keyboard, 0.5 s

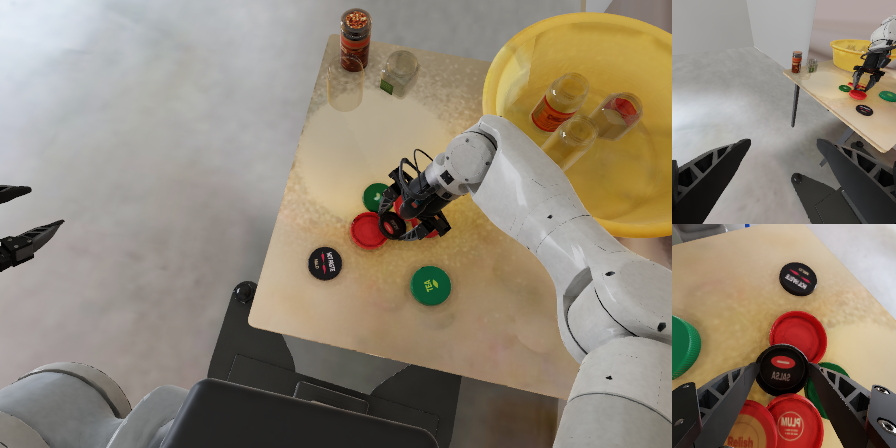R 117 836 296, -44 88 -19, -64 -16 76, 59. L -467 659 255, 56 56 61, 74 -1 -67, 81. Camera 860, 0 94 33, 100 0 0

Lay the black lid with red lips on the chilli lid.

R> a11 r43 s15 k1 e3 j5 x11 L> d113 f12 w12 k7 e11 l11 x4
